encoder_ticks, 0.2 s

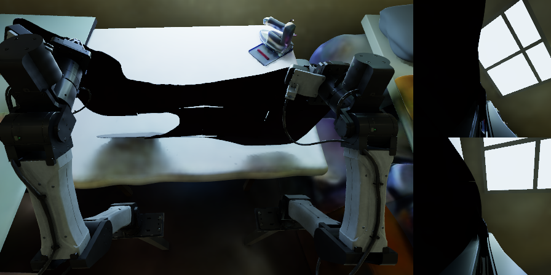R joints -3 60 92 -53 -7 -84, 286 -266 456, 94 7 -34, 35 -12 93, 8. L joints 0 68 116 -58 -6 -56, 282 284 550, 98 10 -19, 21 -56 81, 8. Camera -148 29 908, 48 -3 -88, -5 -100 1
2010,2726,3099,1444,1971,1090,8,2047,2827,3365,1387,1984,1407,8

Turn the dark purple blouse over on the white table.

1979,2722,3255,1283,1956,1084,0,2091,2834,3522,1266,2037,1422,0
